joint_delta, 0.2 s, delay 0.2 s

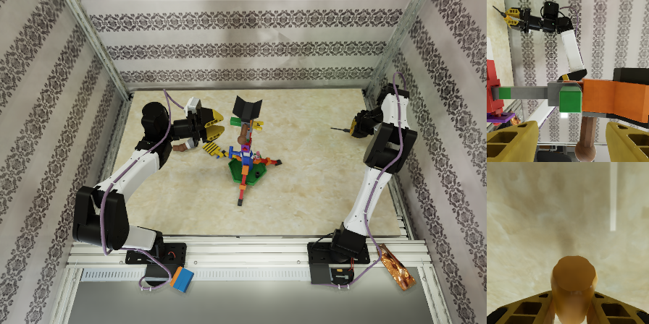R joints -23 140 125 -72 -20 80, 473 -440 60, 17 30 -94, -97 23 -11, 21. L joints -10 80 52 28 68 -89, 313 76 325, 16 -99 -1, -1 -1 100, 49. Camera -173 -11 966, 49 2 -87, 0 -100 -2

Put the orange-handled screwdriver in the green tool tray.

R588376334660440272479 L500500500500500500501
